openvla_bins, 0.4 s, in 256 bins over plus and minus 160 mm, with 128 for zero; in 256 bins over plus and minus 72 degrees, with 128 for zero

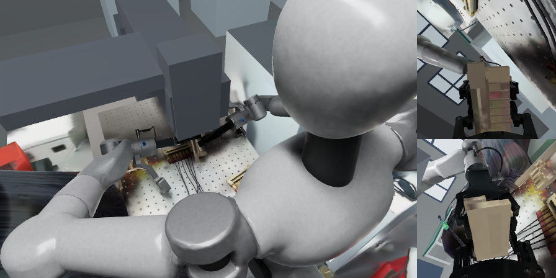R -30 14 926, -78 49 -38, -39 10 92, 53. L -53 -4 917, 85 -19 49, -48 13 87, 53. Camera 816, 0 -65 -76

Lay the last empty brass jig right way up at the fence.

128 128 128 128 128 128 255 128 128 128 128 128 128 44
